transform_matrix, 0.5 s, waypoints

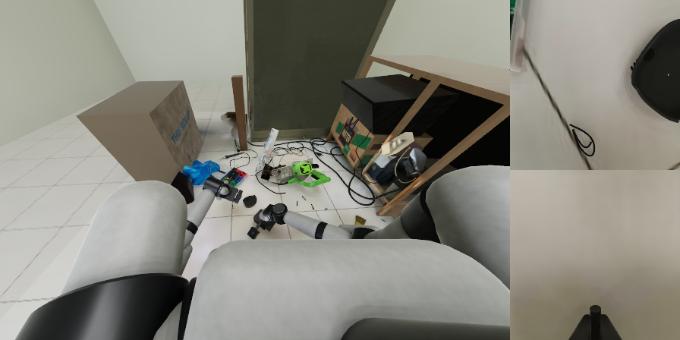R 380 8 15, 0 -1 -100, 64 77 -1, 4. L 510 176 131, 44 -22 -87, -44 -90 0, 89. Base. Camera 63 58 771, 70 0 -71, 0 -100 0
right matrix: -0.766 0.643 -0.004 0.380 0.643 0.766 -0.015 0.008 -0.006 -0.014 -1.000 0.015; gripper: 0.004
left matrix: 0.784 -0.441 0.437 0.510 -0.383 -0.898 -0.218 0.176 0.488 0.003 -0.873 0.131; gripper: 0.089
base: 0.000 0.000 0.000

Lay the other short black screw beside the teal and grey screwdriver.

right matrix: -0.767 0.641 0.000 0.385 0.641 0.767 -0.014 -0.005 -0.009 -0.010 -1.000 0.041; gripper: 0.000
left gripper: 0.090
